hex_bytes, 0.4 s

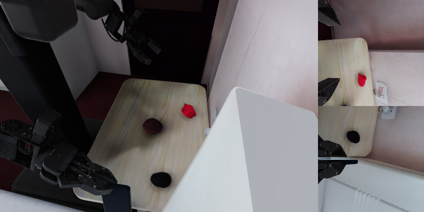R -120 445 176, 87 45 -22, -14 -21 -97, 11. L -3 416 731, 76 56 -32, -36 -4 -93, 108. Camera 553, 0 69 72, 100 0 0

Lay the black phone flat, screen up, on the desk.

A348586DD8008087FFFFF800800800800800800000
